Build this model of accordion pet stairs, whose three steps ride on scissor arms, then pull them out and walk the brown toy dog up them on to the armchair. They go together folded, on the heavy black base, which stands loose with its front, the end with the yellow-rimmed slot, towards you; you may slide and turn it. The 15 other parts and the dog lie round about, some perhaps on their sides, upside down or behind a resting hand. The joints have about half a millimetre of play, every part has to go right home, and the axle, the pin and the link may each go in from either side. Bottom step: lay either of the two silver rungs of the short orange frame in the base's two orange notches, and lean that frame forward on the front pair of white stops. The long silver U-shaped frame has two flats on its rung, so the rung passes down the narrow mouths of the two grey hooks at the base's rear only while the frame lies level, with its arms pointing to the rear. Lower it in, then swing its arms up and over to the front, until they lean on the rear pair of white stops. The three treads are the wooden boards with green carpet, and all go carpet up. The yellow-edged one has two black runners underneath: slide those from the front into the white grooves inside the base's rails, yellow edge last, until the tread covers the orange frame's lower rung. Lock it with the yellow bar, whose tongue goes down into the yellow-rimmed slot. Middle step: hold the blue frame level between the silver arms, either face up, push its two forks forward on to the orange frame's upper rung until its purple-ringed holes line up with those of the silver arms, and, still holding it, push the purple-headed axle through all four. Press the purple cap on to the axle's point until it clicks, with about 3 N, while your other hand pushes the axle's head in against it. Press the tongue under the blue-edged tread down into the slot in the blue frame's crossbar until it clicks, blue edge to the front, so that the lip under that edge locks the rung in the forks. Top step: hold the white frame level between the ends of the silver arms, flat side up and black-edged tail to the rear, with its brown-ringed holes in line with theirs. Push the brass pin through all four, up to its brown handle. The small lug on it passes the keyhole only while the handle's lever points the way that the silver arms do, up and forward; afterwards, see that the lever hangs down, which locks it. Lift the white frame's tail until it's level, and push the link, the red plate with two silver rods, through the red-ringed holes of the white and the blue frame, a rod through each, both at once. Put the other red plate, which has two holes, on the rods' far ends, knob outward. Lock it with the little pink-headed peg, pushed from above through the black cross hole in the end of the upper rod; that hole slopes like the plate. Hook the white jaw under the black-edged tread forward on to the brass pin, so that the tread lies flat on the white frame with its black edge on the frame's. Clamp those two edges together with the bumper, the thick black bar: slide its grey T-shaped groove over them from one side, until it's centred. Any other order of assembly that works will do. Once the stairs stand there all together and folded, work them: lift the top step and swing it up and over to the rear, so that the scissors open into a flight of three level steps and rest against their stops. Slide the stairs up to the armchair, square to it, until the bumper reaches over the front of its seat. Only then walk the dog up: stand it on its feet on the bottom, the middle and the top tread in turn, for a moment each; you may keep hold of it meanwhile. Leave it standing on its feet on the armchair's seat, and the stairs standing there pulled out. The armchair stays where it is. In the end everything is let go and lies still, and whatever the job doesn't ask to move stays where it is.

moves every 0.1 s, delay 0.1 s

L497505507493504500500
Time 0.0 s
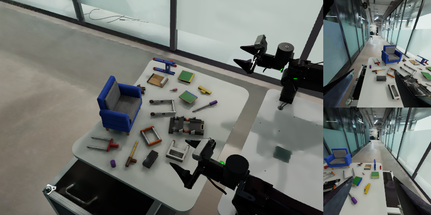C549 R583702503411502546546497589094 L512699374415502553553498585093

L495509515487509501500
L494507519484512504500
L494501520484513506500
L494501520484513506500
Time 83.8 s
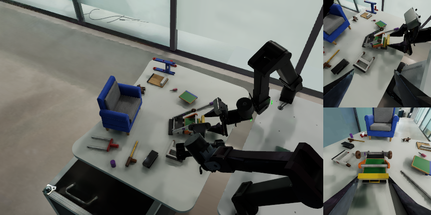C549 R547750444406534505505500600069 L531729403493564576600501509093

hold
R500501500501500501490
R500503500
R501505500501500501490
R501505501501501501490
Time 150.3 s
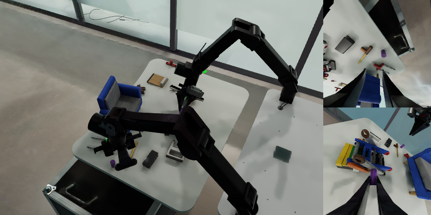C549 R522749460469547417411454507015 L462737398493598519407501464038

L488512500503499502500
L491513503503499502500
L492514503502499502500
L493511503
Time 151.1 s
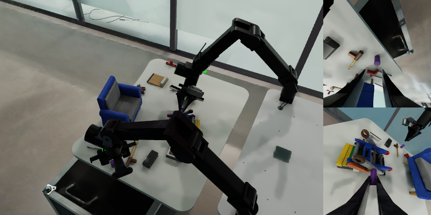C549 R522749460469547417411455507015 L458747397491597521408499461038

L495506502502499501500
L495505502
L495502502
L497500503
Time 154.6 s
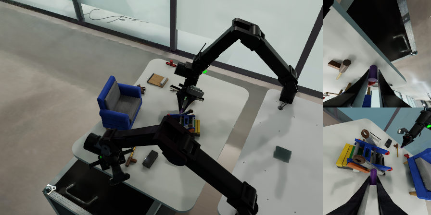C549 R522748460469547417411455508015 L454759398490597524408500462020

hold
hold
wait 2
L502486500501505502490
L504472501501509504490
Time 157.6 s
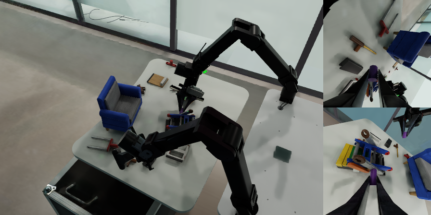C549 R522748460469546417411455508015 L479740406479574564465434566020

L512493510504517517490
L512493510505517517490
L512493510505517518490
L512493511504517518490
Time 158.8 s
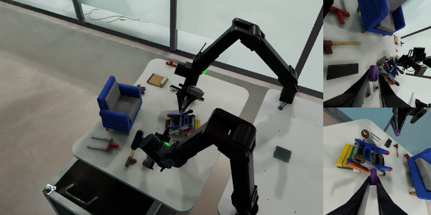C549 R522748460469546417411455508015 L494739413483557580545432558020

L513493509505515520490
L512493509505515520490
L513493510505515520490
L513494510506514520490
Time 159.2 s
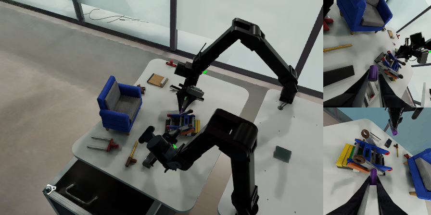C549 R522748460469546417411454508015 L500738416485551585568443546020

L514496509506514520490
L513497508505514520490
L513498509505514520490
L513499509506513520490
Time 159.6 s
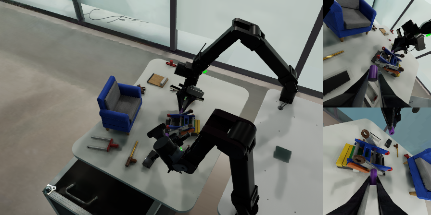C549 R522748460469546417411454508015 L505738419488544589586459532020

L514500508506513520490
L513500508506513521490
L512501508506513521490
L511503507506513521490
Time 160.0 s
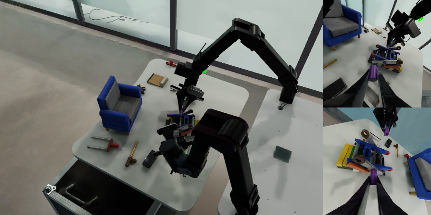C549 R522748460469546417411454508015 L510740421492538592596479517020

L510504506507512521490
L509505506507512521490
L509505507507512521490
L509505507507512521490
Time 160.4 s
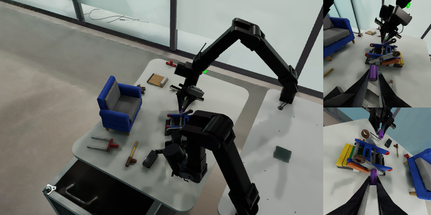C549 R522748460469546417411454508015 L514743423497532595600502503020

L506501506505508514490
L504499507504506510490
L504499508504504507490
L505502507503504506490
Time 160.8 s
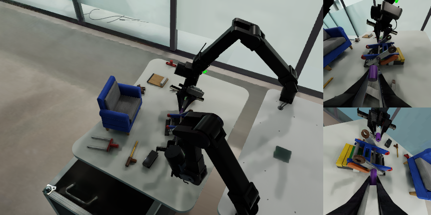C549 R522748460469546417411454507015 L516745425500528596598518495020

L504501507503504506490
L502501507503503506490
L503502507503503506490
L502501505502502505490
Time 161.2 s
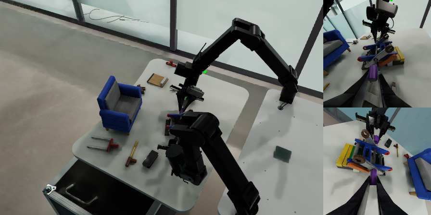C549 R522748460469546417411454507015 L517747427502527596597523492020

L501499503502501503490
L500498502
L500498501
L500498501
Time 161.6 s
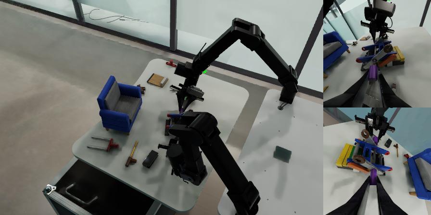C549 R522748460469546417411454507015 L518747428502526597596526491020

L500498501
hold
hold
hold
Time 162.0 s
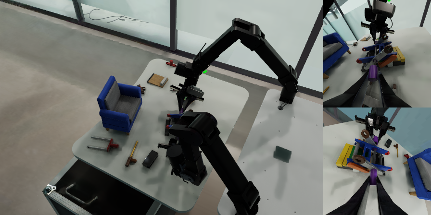C549 R522748460469546417411454507015 L517747428502525597596527491020

hold
L502500501
L503499502
L502499503
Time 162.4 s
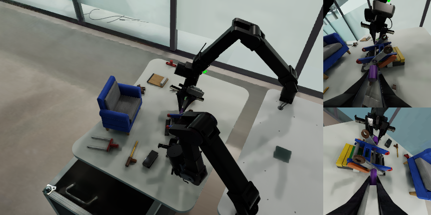C549 R522748460469546417411454507015 L518747428502525597596527491020

L500500503
L498500502
hold
hold
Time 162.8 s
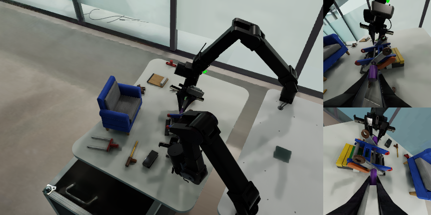C549 R522748460469546417411454507015 L519746429503524597596527490020

hold
hold
hold
L499501500499499501490
hold
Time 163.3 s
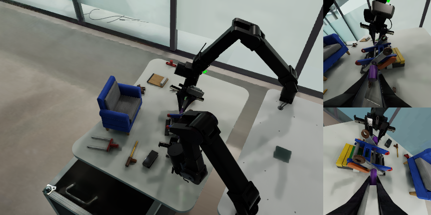C549 R522748460469546417411454507015 L518747429502525597596527491020

hold
L500500502
L500500503
L500500503
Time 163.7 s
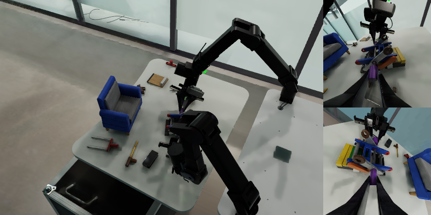C549 R522748460469546417411454507015 L518747430502525597596527491020

L501500502
L501500503
L500500504
L500500503
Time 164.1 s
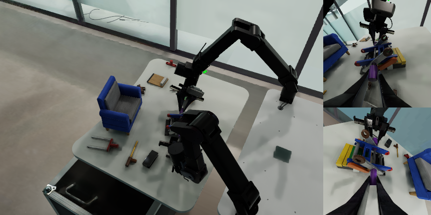C549 R522748460469546417411454507015 L518747431502525597596528491020

hold
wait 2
L499500501
L500500503
R500500499 L500500505
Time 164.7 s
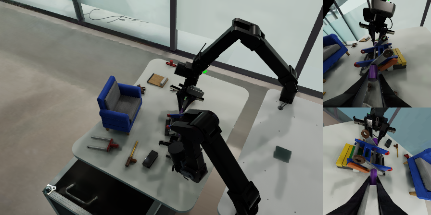C549 R522748460469546417411454507015 L518747432502525597596528491020

R500500498 L500500506500500499490
R500500497 L500500506
R500500497 L500500505
R500499496 L500500506
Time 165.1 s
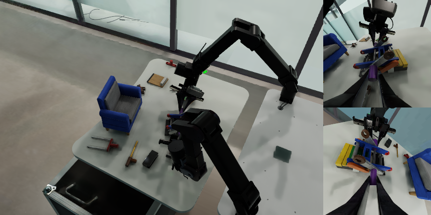C549 R522749460469546417412454508015 L518747433502526597596527491020

R500499495 L501500507
R500499495 L501499506
R501499494 L502499505
R501499494 L502500505
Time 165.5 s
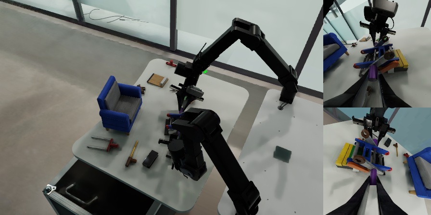C549 R521749460468547417411454508015 L518747434501526597596526492020

R501499494 L502500505
R501499494 L502499505
R501499493 L502499505
R501499493 L502500505
R501499493 L502499505
R501499493500499499516 L502499505501502500514
R501499493500499499516 L502500504501502500514
R501500494500499500512 L502499504501501500511
R499502504 L502500500
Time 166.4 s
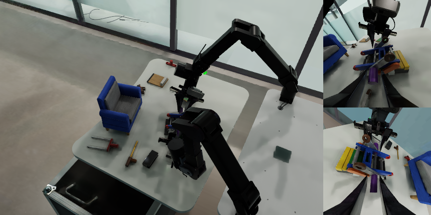C549 R522748457471545416411455507028 L518747435502525597596527491032

R498501508
R498501505
R499501502
R499502501
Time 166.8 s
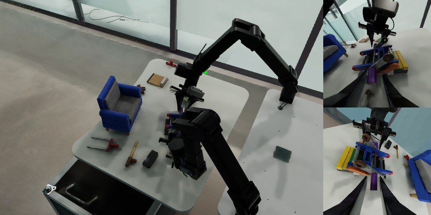C549 R522748458469545416411455508029 L519747435502525597596526491033

hold
hold
hold
hold
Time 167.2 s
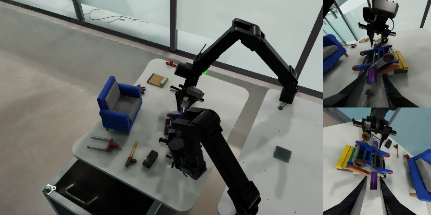C549 R522748459469546417411454508029 L519747435502525597596526491033

R505492512502499500500 L499496486499501500500
R509485524503498500500 L498492471
R511484526503498500500 L498490471498501500500
R510488518508495499508 L498487473492502498500
R509490510514491499508 L497485472487503495500
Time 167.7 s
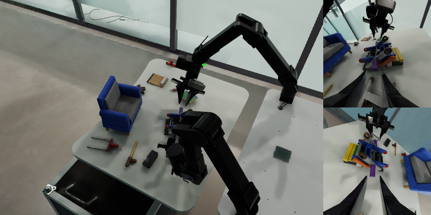C549 R523743466470550418411454505031 L517743426502527596596525491033

R507493505511493499500 L500493480489503495500
R508494505511493499509 L502496478487503493500
R508493506514492498509 L499489473485504492500
R505493505511493499505 L499491480489503495500
